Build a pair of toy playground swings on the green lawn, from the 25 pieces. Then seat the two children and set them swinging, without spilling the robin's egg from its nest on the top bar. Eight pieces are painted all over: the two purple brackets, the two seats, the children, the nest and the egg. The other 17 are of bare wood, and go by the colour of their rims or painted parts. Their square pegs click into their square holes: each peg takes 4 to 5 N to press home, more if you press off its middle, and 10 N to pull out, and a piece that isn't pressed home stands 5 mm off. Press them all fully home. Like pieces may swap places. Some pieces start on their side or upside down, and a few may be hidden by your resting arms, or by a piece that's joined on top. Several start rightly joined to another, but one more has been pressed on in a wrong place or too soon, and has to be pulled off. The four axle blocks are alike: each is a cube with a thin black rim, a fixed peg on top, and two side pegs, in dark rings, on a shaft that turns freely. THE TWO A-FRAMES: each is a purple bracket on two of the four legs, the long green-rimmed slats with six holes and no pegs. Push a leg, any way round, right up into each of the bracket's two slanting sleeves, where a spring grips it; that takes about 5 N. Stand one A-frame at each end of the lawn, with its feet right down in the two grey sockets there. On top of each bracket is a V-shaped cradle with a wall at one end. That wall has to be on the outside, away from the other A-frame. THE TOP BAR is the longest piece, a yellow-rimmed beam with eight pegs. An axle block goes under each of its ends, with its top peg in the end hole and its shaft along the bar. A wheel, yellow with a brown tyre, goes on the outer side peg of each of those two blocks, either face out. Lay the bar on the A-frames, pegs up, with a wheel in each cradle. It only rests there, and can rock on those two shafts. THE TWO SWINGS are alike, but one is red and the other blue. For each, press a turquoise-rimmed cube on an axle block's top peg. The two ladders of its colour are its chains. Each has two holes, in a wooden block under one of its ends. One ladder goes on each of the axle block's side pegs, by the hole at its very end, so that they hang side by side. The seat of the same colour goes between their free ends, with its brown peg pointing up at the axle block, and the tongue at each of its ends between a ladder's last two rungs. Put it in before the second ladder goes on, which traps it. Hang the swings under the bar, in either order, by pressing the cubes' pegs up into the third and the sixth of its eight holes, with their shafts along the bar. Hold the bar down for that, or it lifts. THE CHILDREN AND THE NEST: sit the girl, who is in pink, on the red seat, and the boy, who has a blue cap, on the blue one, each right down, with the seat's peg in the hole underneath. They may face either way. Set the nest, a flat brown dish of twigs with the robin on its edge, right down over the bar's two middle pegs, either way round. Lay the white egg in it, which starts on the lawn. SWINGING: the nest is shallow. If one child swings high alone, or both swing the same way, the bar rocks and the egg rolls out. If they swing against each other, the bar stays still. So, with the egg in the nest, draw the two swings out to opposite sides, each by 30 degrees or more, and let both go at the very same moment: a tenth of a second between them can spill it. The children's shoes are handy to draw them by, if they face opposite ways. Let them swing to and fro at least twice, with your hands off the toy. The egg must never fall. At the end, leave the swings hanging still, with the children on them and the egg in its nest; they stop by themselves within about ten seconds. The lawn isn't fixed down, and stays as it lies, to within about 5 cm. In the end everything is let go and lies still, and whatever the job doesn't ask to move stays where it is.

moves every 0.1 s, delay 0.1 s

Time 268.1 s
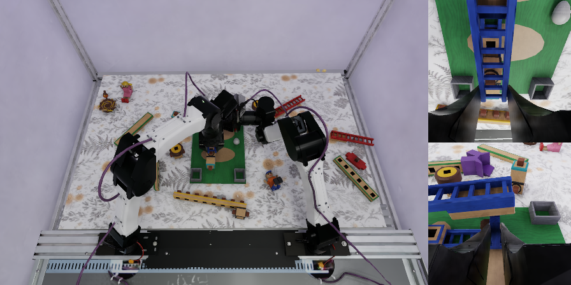C560 R495720399400499501501498600011 L494716367502597525600497502031

R501503499 L497501498
R501503499 L497500498
R500503499 L497499498
R501503499 L497499498
R501503499 L497499498
R501503499 L497499498
R501503499 L497498498
R501503499 L497499498
R501503499 L497499498
R500503499 L499495499
R500503499 L500492500
R501503499 L497491498492500499490
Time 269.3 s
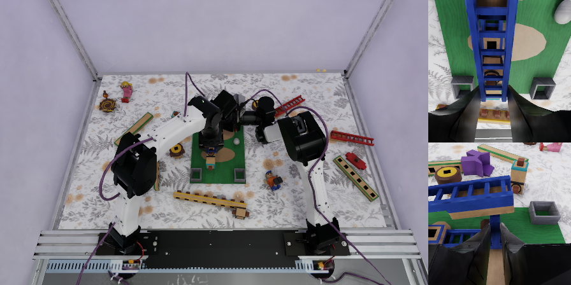C560 R495720399400499501501498600011 L493716367501597523600498502031

R501503499 L496491497484500498490
R501503499 L497493497486500497490
R501503499 L497498497490500498490
R500503499 L497501497496500500490
R500503499 L497499497
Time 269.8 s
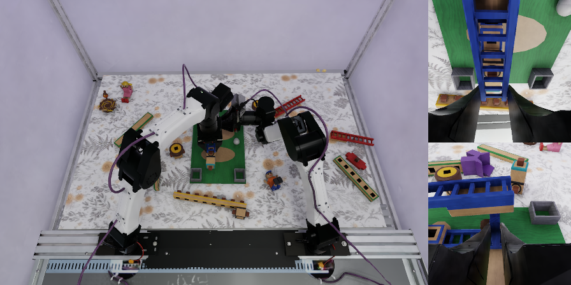C560 R495720399400499501501498600011 L493715367505599510600495503031

R501503499 L497498498
R501503499 L497498498
R501503499 L497498498
R500503499 L497498498
R500503499 L497498498
R501503499 L497498498
R501503499 L497498498
R501503499 L497498498
R501503499 L497498498
R501503499 L498498499
R500503499 L499498500
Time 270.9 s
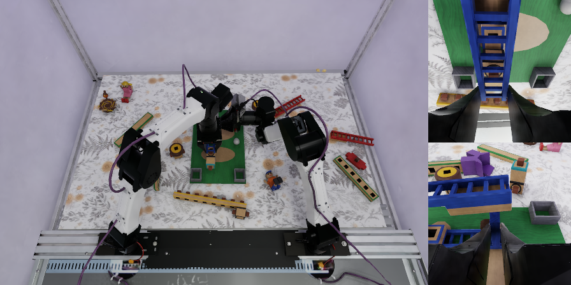C560 R495720399400499501501498600011 L493715366504600509600496503031

R501503499 L500498500
R501503499 L501498502
R501503499 L501498502
R501503499 L501498502
R501503499 L501498502
R501503499 L501498502
R501503499 L501498502
R501503499 L501498502
R500503499 L502498502
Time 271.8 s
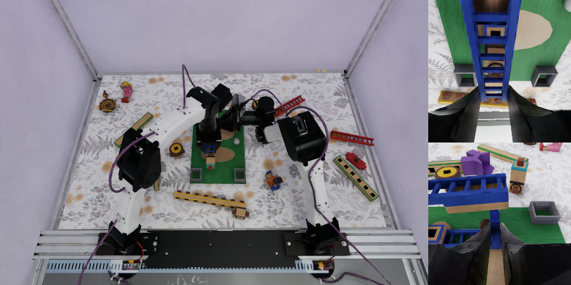C560 R495720399400499501501498600011 L492715365503600508600497503031

R501503499 L502498503
R501503499 L502498503
R501503499 L502498503
R501503499 L503499503
R501503499 L503499503
R500503499 L503499503
R500503499 L503499503
R501503499 L503499504
R501503499 L503499504
R501503499 L503499503
R501503499 L503499503
R501503499 L503499503
R501503499 L503499503
R501503499 L503499503
R501503499 L503499503
R501503499 L502499503
R501503499 L502499503
R500503499 L502499503
R500503499 L502499503
R501503499 L502499503
R501503499 L502499503
R500503499 L502499503
R501503499 L502499503
R501503499 L502499503
R501503499 L502499503
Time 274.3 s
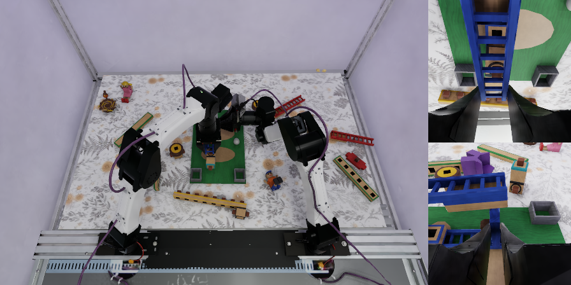C560 R495720399400499501501498600011 L492715365502600508600497503031

R501503499 L502499503
R500503499 L503499503
R501503499 L503499503
R501503499 L502499502
R500503499 L502499502
R501503499 L502499502
R501503499 L502499502
R501503499 L502499501
R501503499 L502499502498500499490
R501503499 L503500502496500499490
R500503499 L504501503494500499490
R500503499 L504502502491500499490
R501503499 L502502499492500499490
R501503499 L501504498493500499490
R501503499 L500505497495501498490
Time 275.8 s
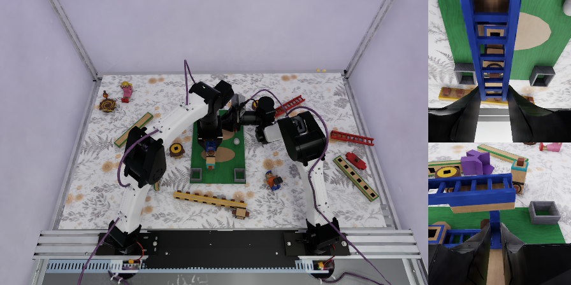C560 R495720399400499501501498600011 L493714367501600504600499504031

R501503499 L500505498496501498490
R501503499 L501505498496501498490
R501503499 L501505498496501498490
R501503499 L500506498496501498490
R501503499 L500506498496501498490
R501503499 L500505498496501498490
R500503499 L500506498496501499490
R501503499 L500506498496501499490
R501503499 L500506498496501499490
R500503499 L500506498496501499490
R501503499 L500505498496501499490
R500503499 L500505498496501499490
R501503499 L500504498497501499490
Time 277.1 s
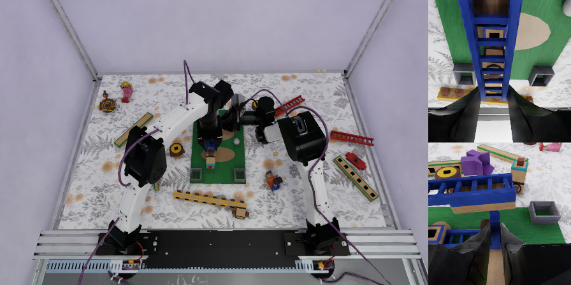C560 R495720399400499501501498600011 L493715367502600502600498505031

R501503499 L500502498
R501503499 L500501498
R501503499 L500501498
R501503499 L500501498
R501503499 L500501498
R501503499 L500501498
R501503499 L500501498
R500503499 L500501498
R501503499 L500501498
R501503499 L500501498
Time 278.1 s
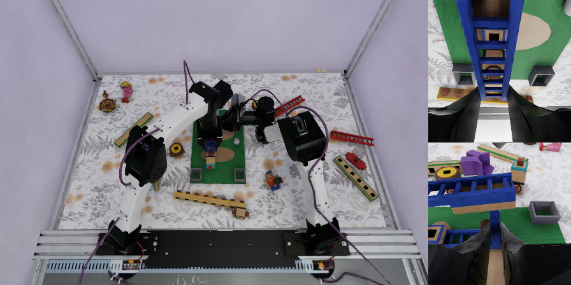C560 R495720399400499501501498600011 L493715367503600501600497505031

R501503499 L500501498
R501503499 L500501498
R501503499
R501503499
R501503499 L500501498
R501503499
R501503499
R501503499
R501503499
R501503499
R500503499
R501503499
R500503499
R501503499
R500503499
R500503499
R501503499
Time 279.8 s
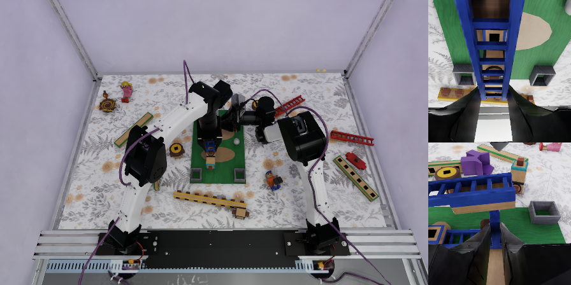C560 R495720399400499501501498600011 L493715367503600501600497504031

R501503499
R500503499
R500503499
R501503499
R501503499
R500503499
R501503499
R501503499
R501503499
R501503499
R501503499
R500503499
R501503499
R501503499
R501503499
R500503499
R501503499 L500500499497500500490
R501503499 L500500498494501500490
R501503499 L500499497492501501490
R501503499 L499500497490502501490
R500503499 L499499497493502500490
R501503499 L499498498496502500490
R501503499 L499497499
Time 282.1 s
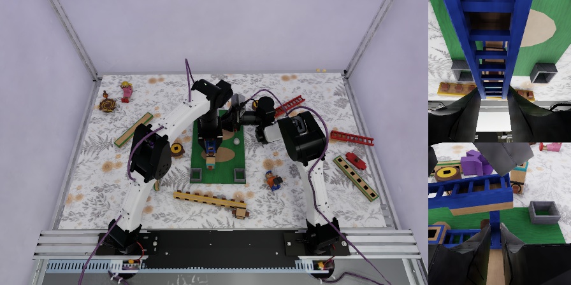C560 R495720399400499501501498600011 L493716366502600491600498504031

R501503499 L499497501
R501503499 L499497503
R501503499 L499497504
R501503499 L499497505
R500503499 L499497505
R501503499 L499497505
R501503499 L499497505
R501503499 L499497505
R501503499 L500497505
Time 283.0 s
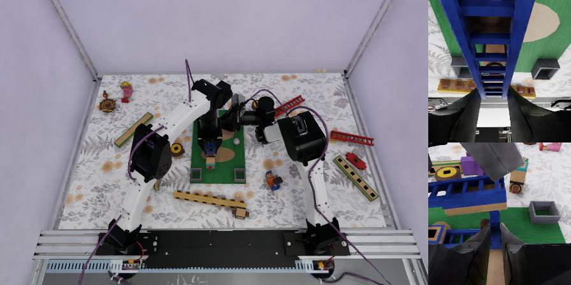C560 R495720399400499501501498600011 L493716365502599489600499503031

R501503499 L500498505
R501503499 L500498505
R501503499 L500498505
R501503499 L500498505
R500503499 L500498506
R501503499 L500498505
R501503499 L501498505
R501503499 L501498506
R501503499 L501498506
R501503499 L501498505
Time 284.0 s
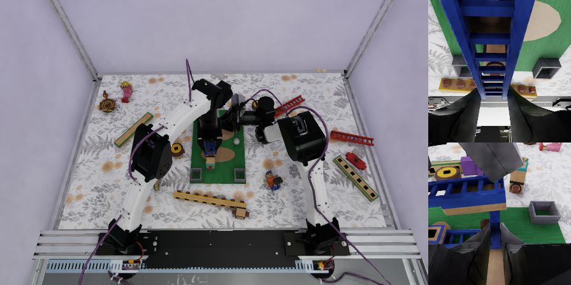C560 R495720399400499501501498600011 L492716364501599488600499503031

R500503499 L501498505
R501503499 L501498505
R501503499 L501498505
R501503499 L501498506
R501503499 L501498506
R501503499 L501498506
R501503499 L501498506
R501503499 L501498505
R501503499 L501498505
R501503499 L501499505
R501503499 L501498505
R501503499 L501498505
R501503499 L501498505
R501503499 L501498505
R501503499 L501498505
R500503499 L501498505
R501503499 L501499504
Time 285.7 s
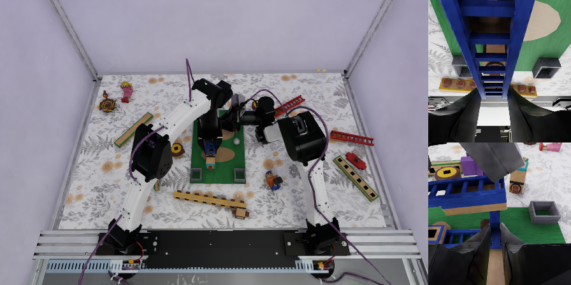C560 R495720399400499501501498600011 L493715365502599489600499503031

R501503499 L501499504
R501503499 L501499503
R501503499 L500499503
R501503499 L500499503
R501503499 L500499503
R501503499 L500499503
R501503499 L500499503
R501503499 L500499503
R501503499 L500499502
R501503499 L500499502
R500503499 L500499502
R501503499 L500499502
R501503499 L500499502
R500503499 L500499502
R500503499 L500499502
R501503499 L500499502
R501503499 L500499502
R501503499 L500499502
R501503499
R500503499
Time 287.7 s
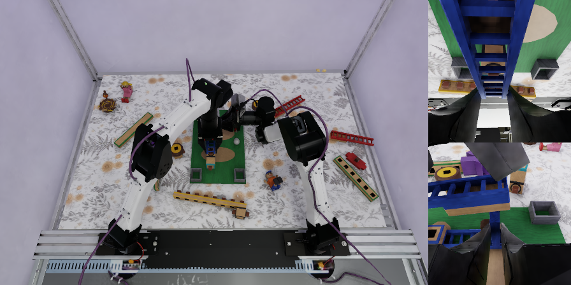C560 R495720399400499501501498600011 L493716365502599490600498502031

R500503499
R501503499
R501503499 L499491500
R501503499 L499484500
R500503499 L499471504503501498490
R501503499 L496464505504502497490
R501503499 L481471508504507499490
R501503499 L467481509504512501490
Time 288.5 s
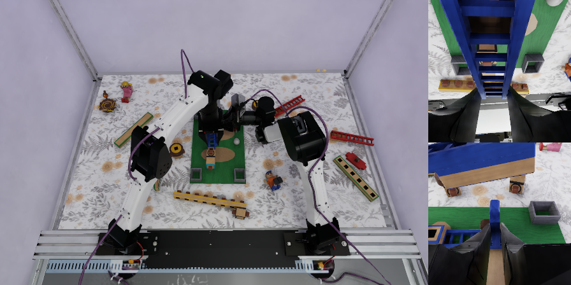C560 R495720399400499501501498600011 L494704370509600500600491501031

R500503499 L463491508503514503490
R501503499 L458491509504517503490
R501503499 L458490511507519502490
R501503499 L462490511507520501490
R501503499 L460493513508520502490
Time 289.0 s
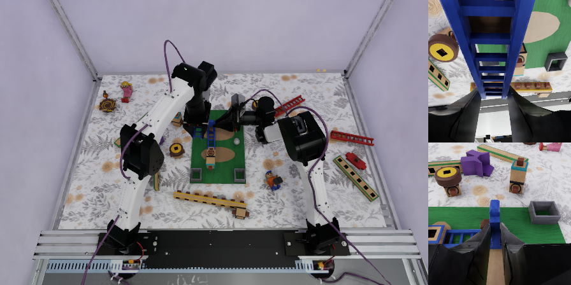C560 R495720399400499501501498600011 L479703375505600502599495485031

R500503499 L459495516509521502490
R501503499 L461499513508521503490
R501503499 L459499513508522504490
R501503499 L458499514508522504490
R501503499 L460500512507521504490
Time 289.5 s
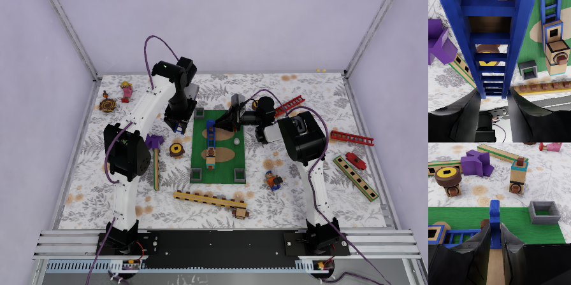C560 R495720399400499501501498600011 L463703380503600508593500464031

R500503499 L458501511506521505490
R501503499 L457501510506522506490
R501503499 L460502508506522506490
R501503499 L458502506505522506490
R501503499 L457503505505522506490
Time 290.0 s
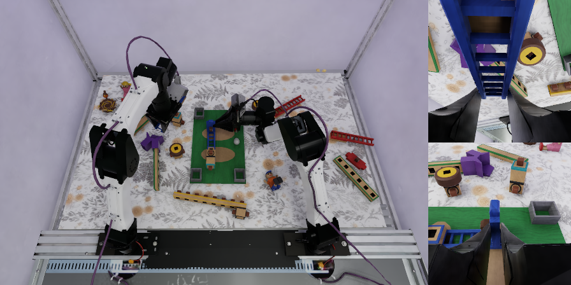C560 R495720399400499501501498600011 L446705383498599512583508445031

R500503499 L460503505504521506490
R501503499 L459505503504522507490
R501503499 L459506502503523508490
R501503499 L462507500502521507490
R501503499 L460507498502521508490
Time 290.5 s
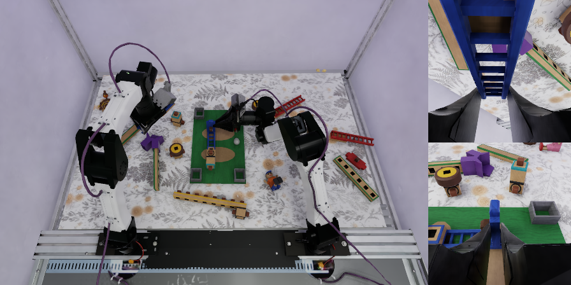C560 R495720399400499501501498600011 L429708382493599514568515428031

R501503499 L459508497501522508490
R501503499 L463508495501521507490
R501503499 L463509494500522508490
R500503499 L463510493499522508490
R501503499 L468510492498521507490
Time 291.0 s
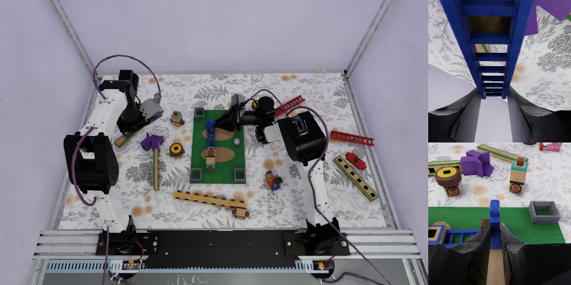C560 R495720399400499501501498600011 L413711380487598514549518415031

R501503499 L467512489497521507490
R501503499 L466514486496522507490
R500503499 L470514485496520507490
R500503499 L471516483495520507490
R501503499 L472518482494521506490
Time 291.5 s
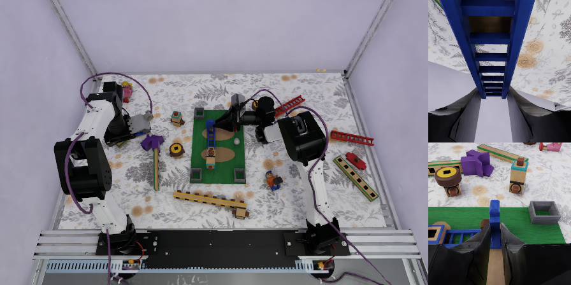C560 R495720399400499501501498600011 L400717374482598511529516406031

R501503499 L476518482494519505490
R501503499 L477520477492519504490
R501503499 L481521477492518504490
R501503499 L485523475491517503490
R501503499 L490518481493514502490
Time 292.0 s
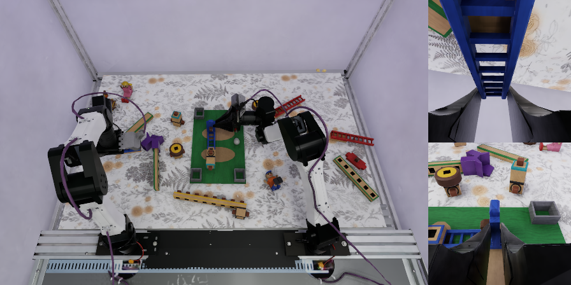C560 R495720399400499501501498600011 L390724365479598505510507401031

R501503499 L495517485494511501490
R501503499 L499515487495508500490
R501503499 L501515486494506499490
R501503499 L501512487495503499490
R501503499 L501513490496502499490
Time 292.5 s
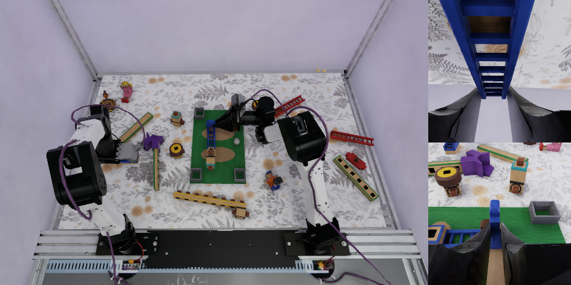C560 R495720399400499501501498600011 L388728362478598502501502400031

R501503499 L502515491497501499490
R501503499 L503517491497501499490
R501503499 L503518491496501499490
R501503499 L503519491496501499490
R501503499 L503520491496501498490
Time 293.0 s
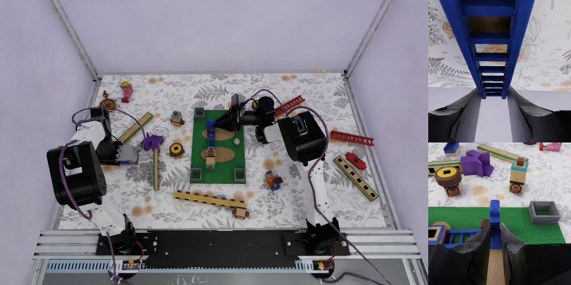C560 R495720399400499501501498600011 L388730362478597503501503400031

R501503499 L503519490496501498490
R500503499 L503516491496501498490
R501503499 L503513491496501498490
R501503499 L504512491496500498490
R501503499 L504512490495500498490
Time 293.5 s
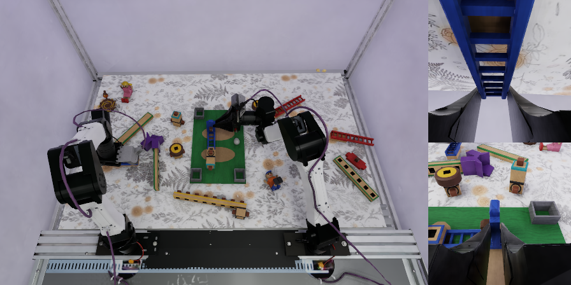C560 R495720399400499501501498600011 L388732362478597503500503400031

R501503499 L504512489495500498490
R501503499 L504512489495500498490
R501503499 L504511490495500498490
R501503499 L504511490496500498490
R501503499 L504511490496500498490
R501503499 L504511490496500498490
R501503499 L504511490496500498490
R501503499 L504511489495500498490
R501503499 L504510490496500498490
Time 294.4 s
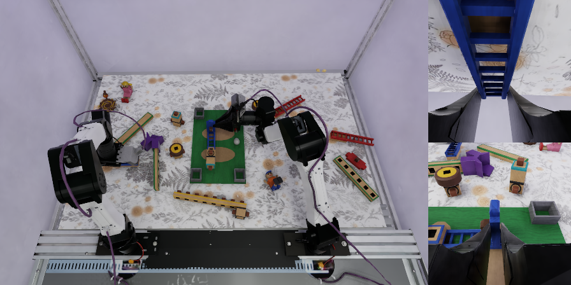C560 R495720399400499501501498600011 L388733361478598502500502400031

R501503499 L503507493497500499490
R501503499 L503505495
R501503499 L502504496
R501503499 L502503497
R501503499 L502503497
R501503499 L502503496
R500503499 L502503496
R500503499 L502503497
R501503499 L502503496
R501503499 L502503496
R500503499 L502503497
R500503499 L502503497
R501503499 L502503496
R500503499 L502503496
R501503499 L502503496
R501503499 L502503496
R501503499 L502503497
R501503499 L502503497
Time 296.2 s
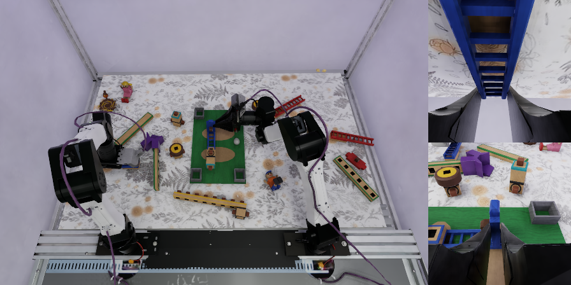C560 R495720399400499501501498600011 L388734360478598500500500400031

R501503499 L502502498
R501503499 L502502498
R501503499 L502502498
R501503499 L502502498
R501503499 L502502498
R501503499 L502502498
R501503499 L501502499
R501503499
R501503499
R501503499 L502501500499501499523
R501503499 L503501500499501499523
R501503499 L503501500499501499522
R501503499 L503500501
R501503499
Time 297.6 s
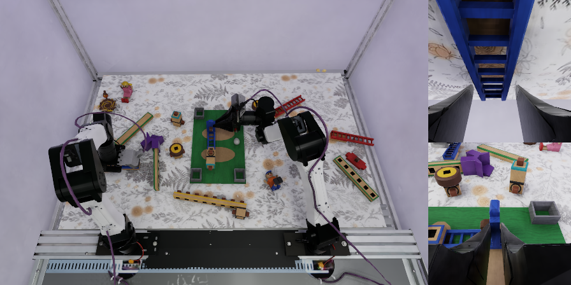C560 R495720399400499501501498600011 L388735360479598499500499400053

R501503499
R501503499 L502492500
R501503499 L503484500
R501503499 L504473500501499500500
R501503499 L505462503502497500500
R500503499 L505459507506489501500
R501503499 L505462507508482501500
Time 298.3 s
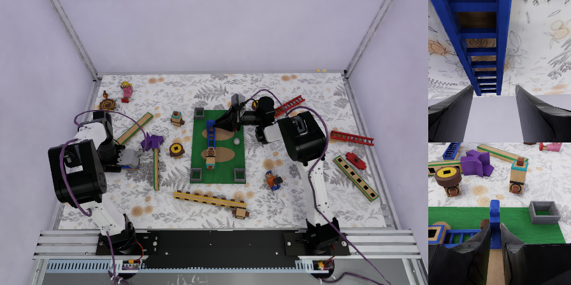C560 R495720399400499501501498600011 L389730359479598497502498400053

R501503499 L507472502508476501500
R501503499 L507478499508473500500
R501503499 L508480500508471500500
R501503499 L508480503509470501500
R501503499 L509481504510470501500
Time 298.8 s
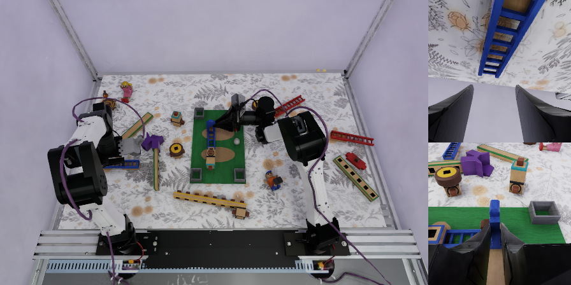C560 R495720399400499501501498600011 L392725359479598498530504405053

R501503499 L510484503509470501500
R501503499 L510488502509470500500
R501503499 L510488503509470500500
R501503499 L510490504509470500500
R501503499 L511490505509469500500
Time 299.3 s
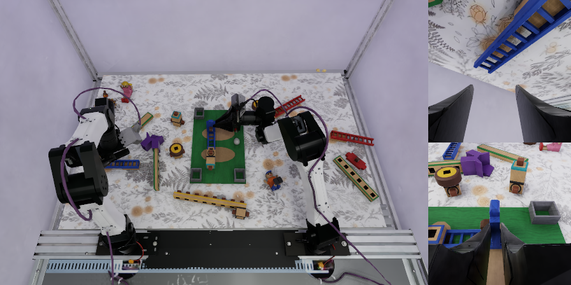C560 R495720399400499501501498600011 L395722359479598499559512420053

R501503499 L511491505509469501500
R501503499 L512491505509469501500
R501503499 L512492505509470501500
R501503499 L512492505509470501500
R501503499 L511492506510470501500
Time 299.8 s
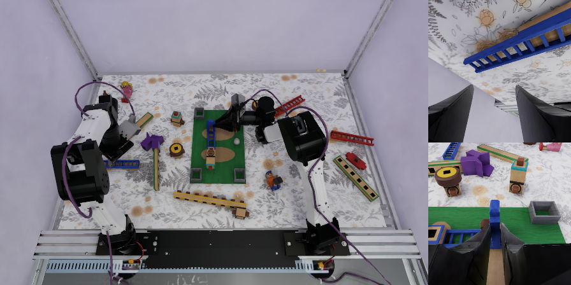C560 R495720399400499501501498600011 L400722359479598499582517445053

R501503499 L511492506510469501500
R501503499 L511492507510469501505
R500503499 L511492507510469502505
R501503499 L511492508510470502505
R501503499 L511493507510470502500
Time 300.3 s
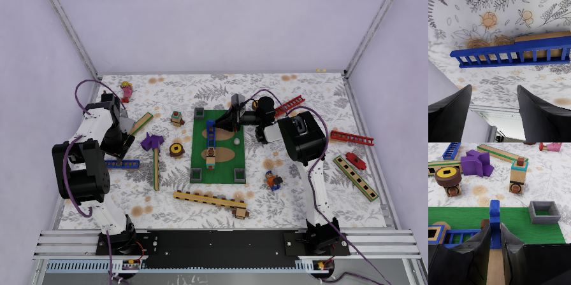C560 R495720399400499501501498600011 L404722359479598499595520477058

R501503499 L511493508510470502500
R501503499 L511493508510470502500
R501503499 L511492508510470502500
R501503499 L510492508510469502500
R501503499 L510492508510469503500
